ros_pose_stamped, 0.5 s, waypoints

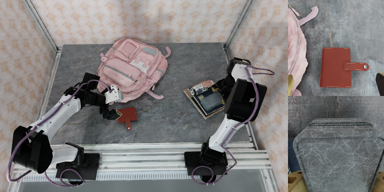R 310 -421 66, -4 3 -100, -91 -42 2, 61. L 231 107 149, 13 -68 -72, -98 -19 1, 94. Camera -176 -11 957, 49 0 -87, -2 -100 -1
right_pose: {position: {x: 0.3102, y: -0.4212, z: 0.0661}, orientation: {x: -0.841, y: 0.541, z: 0.023, w: 0.002}}
right_gripper: {position: 0.0610}
left_pose: {position: {x: 0.2313, y: 0.1072, z: 0.1488}, orientation: {x: 0.719, y: -0.587, z: 0.285, w: 0.240}}
left_gripper: {position: 0.0944}

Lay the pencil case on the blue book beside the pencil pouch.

right_pose: {position: {x: 0.3082, y: -0.4211, z: 0.0601}, orientation: {x: -0.843, y: 0.536, z: 0.025, w: 0.015}}
right_gripper: {position: 0.0424}
left_pose: {position: {x: 0.2312, y: 0.1069, z: 0.1479}, orientation: {x: 0.719, y: -0.587, z: 0.284, w: 0.242}}
left_gripper: {position: 0.0950}
